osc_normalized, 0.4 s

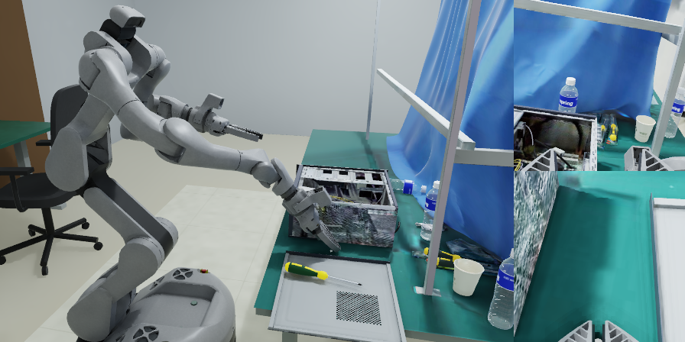R 729 -100 19, 64 4 -76, 6 -100 0, 5. L 441 7 356, 97 -8 -25, -4 -99 16, 58. Base. Camera 665 -1263 703, -16 93 -34, 99 17 0

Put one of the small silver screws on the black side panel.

[0.002, -0.002, 0.001, -0.001, -0.004, 0.001, 0.66, 0.000, 0.000, 0.000, 0.000, 0.000, 0.000, 0.00, 0.000, 0.000, 0.000]
